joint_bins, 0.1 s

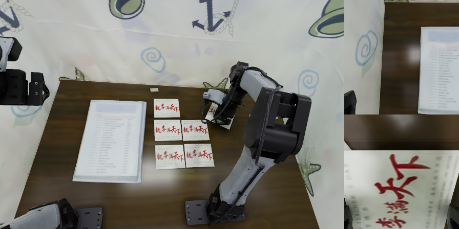R joints -14 115 80 -56 0 -74, 354 -317 32, -1 0 -100, 87 -50 -1, 89. L joints 13 76 97 -84 5 12, 269 276 309, 46 1 -89, 0 -100 -2, 98. Camera -3 -5 706, 47 -14 -87, -7 -99 12

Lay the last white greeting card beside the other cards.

134 130 131 127 128 125 212 128 128 128 128 128 128 255
